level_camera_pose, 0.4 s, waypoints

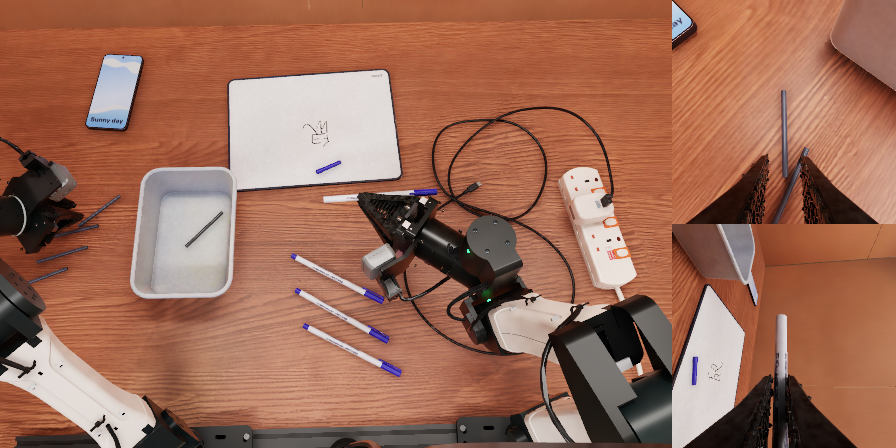R 42 736 310, -82 6 57, -2 -100 8, 8. L -423 857 347, 47 79 39, 63 1 -78, 19. Camera 905, 0 93 35, 100 0 0
R510684328418506557498400508008 L394714337547579539563501422019

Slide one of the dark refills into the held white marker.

R510684328418506557498400508000 L394716336549577541566498425019
